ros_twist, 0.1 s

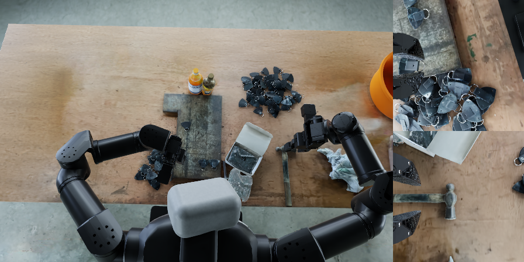R 398 -408 130, -1 0 -100, 2 -100 0, 43. L 338 103 75, 4 0 -100, 27 96 1, 21. Camera 61 13 1271, 34 1 -94, 5 -100 1

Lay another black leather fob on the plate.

right_twist: {linear: {x: 0.000, y: 0.000, z: 0.000}, angular: {x: 0.00, y: 0.00, z: 0.00}}
right_gripper: {position: 0.044}
left_twist: {linear: {x: -0.036, y: -0.161, z: -0.037}, angular: {x: -0.09, y: 0.06, z: 0.75}}
left_gripper: {position: 0.014}
